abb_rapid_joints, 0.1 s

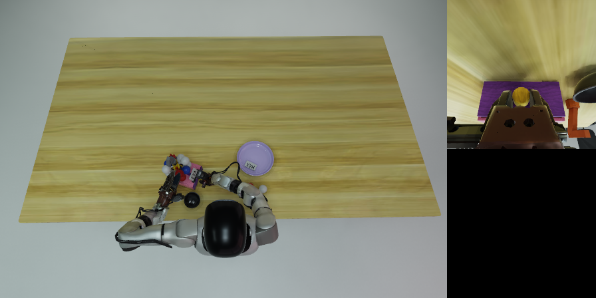R joints -50 3 74 45 41 25 11, 264 129 34, 22 61 -76, -94 33 0, 21. L joints 22 94 -39 -22 22 -3 74, 222 208 280, 87 -40 29, -20 24 95, 49. Camera -25 -7 1230, 36 2 -93, 1 -100 -2
T_ROB_R: MoveAbsJ [-50.0,2.8,73.9,45.1,40.9,24.8,11.5], vmax, fine, tool0;
T_ROB_R: g_MoveTo 21.3;
T_ROB_L: MoveAbsJ [22.2,93.5,-38.7,-21.8,22.2,-3.2,74.4], vmax, fine, tool0;
T_ROB_L: g_MoveTo 49.4;

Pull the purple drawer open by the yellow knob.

T_ROB_R: MoveAbsJ [-49.3,0.8,74.0,42.0,41.3,25.9,10.8], vmax, fine, tool0;
T_ROB_R: g_MoveTo 0.0;
T_ROB_L: MoveAbsJ [22.5,93.6,-38.9,-21.5,21.2,-5.2,74.4], vmax, fine, tool0;
T_ROB_L: g_MoveTo 42.8;
